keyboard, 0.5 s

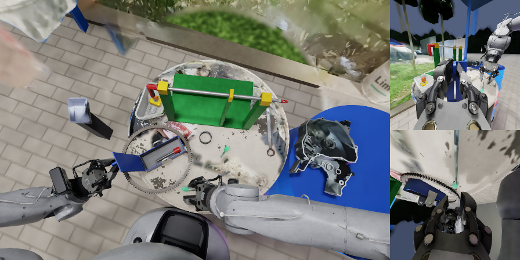R -14 748 13, -49 86 17, -3 18 -98, 27. L -223 623 83, 77 -49 42, 47 0 -88, 6. Camera 805, 0 96 28, 100 0 0

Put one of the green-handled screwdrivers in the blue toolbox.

R> a7 f14 w2 e1 z9 L> x6
